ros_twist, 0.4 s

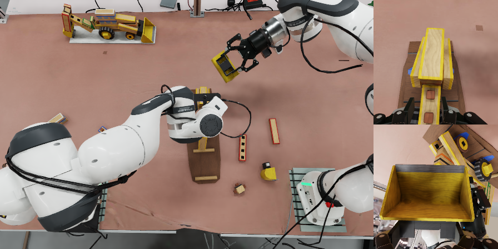R 462 -113 277, -40 80 -44, -80 -54 -26, 77. L 315 -17 109, 46 3 -89, 5 -100 -1, 44. Camera -49 27 1057, 31 3 -95, 0 -100 -3

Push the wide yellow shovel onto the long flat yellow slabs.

right_twist: {linear: {x: -0.020, y: 0.115, z: 0.030}, angular: {x: 0.17, y: 0.21, z: -0.05}}
right_gripper: {position: 0.036}
left_twist: {linear: {x: 0.000, y: 0.000, z: 0.000}, angular: {x: 0.00, y: 0.00, z: 0.00}}
left_gripper: {position: 0.044}
